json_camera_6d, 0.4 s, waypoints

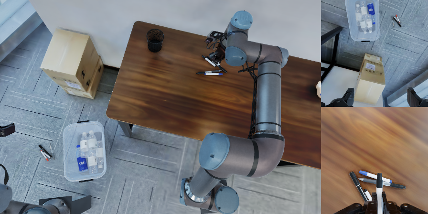R 286 -230 1126, -6 29 95, -95 28 -14, 9. L -614 75 871, -9 -19 98, -99 8 -8, 87. Camera 1854, 5 -29 -96
{"right": {"position": [0.286, -0.230, 1.126], "rotation": [0.312, 0.913, -0.261, -0.948, 0.284, -0.141], "gripper": 0.009}, "left": {"position": [-0.614, 0.075, 0.871], "rotation": [0.065, 0.978, 0.198, -0.994, 0.082, -0.078], "gripper": 0.087}}

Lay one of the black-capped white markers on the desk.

{"right": {"position": [0.145, -0.157, 1.106], "rotation": [0.886, 0.456, -0.085, -0.461, 0.841, -0.283], "gripper": 0.000}, "left": {"position": [-0.666, 0.112, 1.023], "rotation": [0.130, 0.986, 0.106, -0.986, 0.140, -0.095], "gripper": 0.087}}
